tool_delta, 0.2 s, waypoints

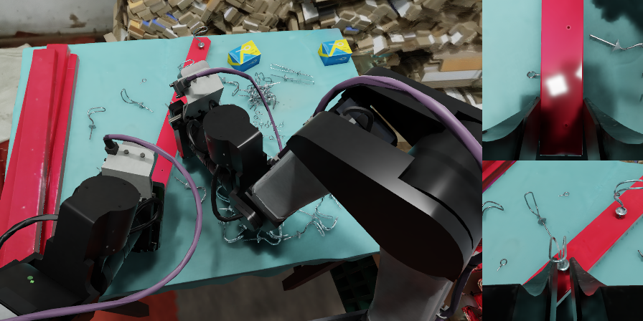R -77 503 336, -59 19 79, 81 6 59, 12. L -114 526 175, 14 62 77, 98 0 -18, 39. Camera 549, 7 89 45, 100 -7 0

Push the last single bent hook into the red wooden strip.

R497502500499498500488 L500501500501499500495
